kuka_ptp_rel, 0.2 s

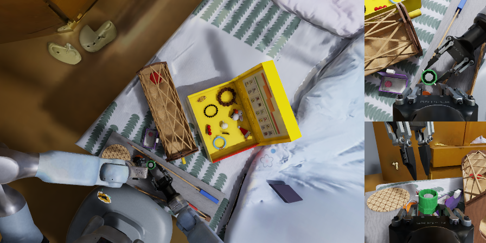R joints -157 -43 69 109 62 30 12, 385 17 100, 39 86 -34, 91 -41 0, 40. L joints -63 -60 104 -118 -114 41 -9, 379 37 168, 10 -22 -97, -91 -41 0, 33. Camera 570 -40 1460, 5 3 -100, 49 -87 0

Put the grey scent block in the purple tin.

R: GRIP(0.0)
L: PTP_REL {A1 -1.78, A2 -4.53, A3 1.63, A4 2.52, A5 0.14, A6 0.08, A7 4.20}
L: GRIP(23.4)
